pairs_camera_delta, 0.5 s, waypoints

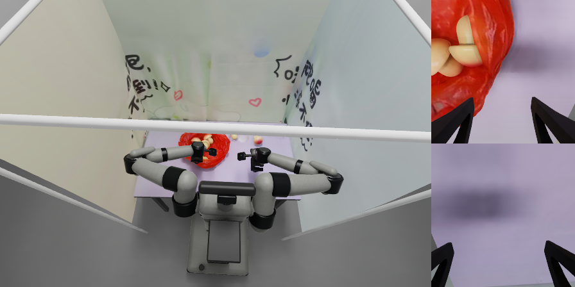R 231 120 1180, 1 50 87, 6 -86 50, 89. L -112 90 1205, -11 51 85, 0 86 -52, 57. Camera 1230, 0 -51 -86

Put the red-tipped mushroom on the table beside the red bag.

L: position x=+76 y=-41 z=+43 rotation rx=+0.4 ry=-11.7 rz=+5.3 grip=+3
